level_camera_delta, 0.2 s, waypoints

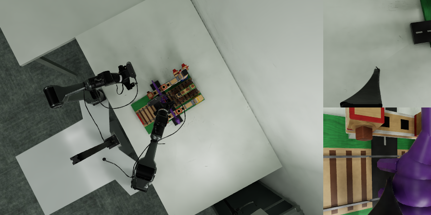R 28 1233 83, 13 87 48, 78 -39 49, 52. L -166 1195 229, 45 87 20, 39 0 -92, 77. Camera 1331, 0 100 4, 100 0 0

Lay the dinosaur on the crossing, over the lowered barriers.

R503511500501500499459 L500501500500500501501
